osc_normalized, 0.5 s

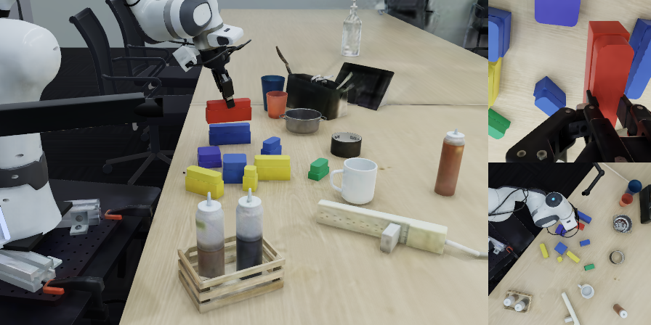R 535 -312 161, 15 -24 -96, 91 41 4, 24. Camera -750 -542 554, 90 13 -40, 15 -99 0

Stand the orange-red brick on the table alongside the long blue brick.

[0.130, 0.088, -0.112, 0.002, 0.006, -0.082, 1.00]
